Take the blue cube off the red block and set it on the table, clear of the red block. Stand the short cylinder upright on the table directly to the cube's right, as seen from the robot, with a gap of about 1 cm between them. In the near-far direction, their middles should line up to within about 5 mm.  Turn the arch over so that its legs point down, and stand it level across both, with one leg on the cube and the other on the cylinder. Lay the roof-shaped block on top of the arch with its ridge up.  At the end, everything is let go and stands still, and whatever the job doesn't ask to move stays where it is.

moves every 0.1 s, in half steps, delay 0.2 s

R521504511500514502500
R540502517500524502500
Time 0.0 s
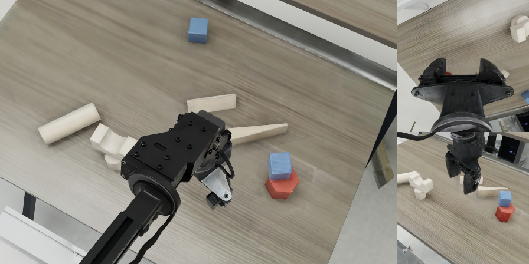C568 R503659297502600504437498577052

R555508523498532502500
R563510526498536502500
R565512525498536504500
R565514525498536504500
R563516524498534504500
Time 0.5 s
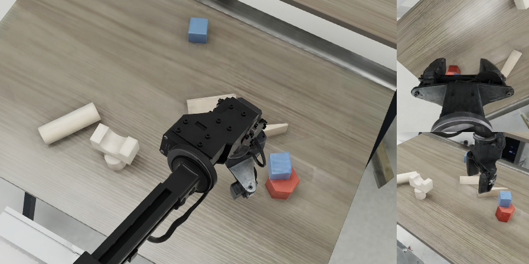C568 R514662302501600503457498590052

R556518521498530504500
R539512513498522502500
R527516510498518502500
R523518509498516500500
R519520509498514502500
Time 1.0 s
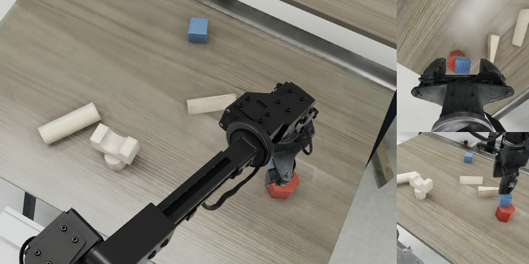C568 R526666306499600502483498599052

R515514506498510502500
R513510506498508500500
R508504503
R502504500
R500506498
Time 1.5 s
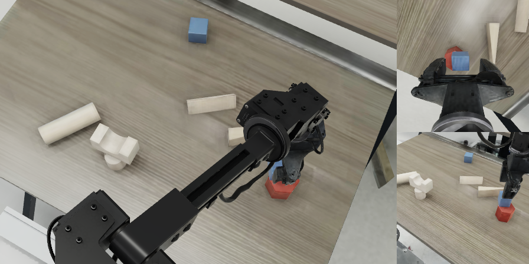C568 R530670308498600501495499600052

R499510496498500502500
R499512496
R499508496
R499504496
hold
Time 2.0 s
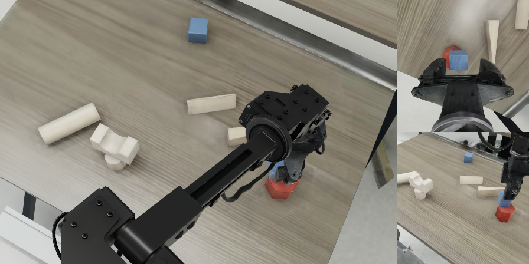C568 R530672309498600502495498600052

hold
R498498498
R496498498
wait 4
R502510498
R504520497500496500500
R502528498
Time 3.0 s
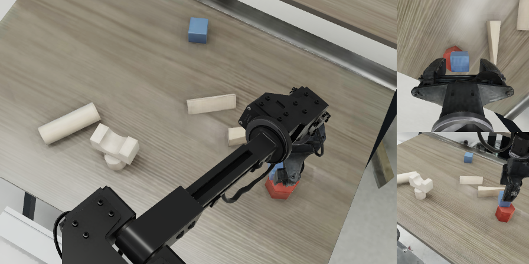C568 R530673308498600502495498600052

R502530498
R500526500498500500494
R500520500498500500494
R502510500500500500460
R500506500500498500460
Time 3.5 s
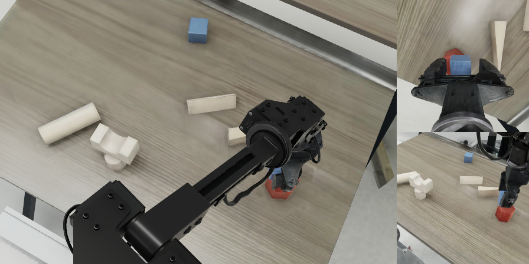C568 R530678308498600502495498600049

R500502502500498500466
R502502500500500500471
R502502500500500500471
R502502500500500500471
R502482502502500498490
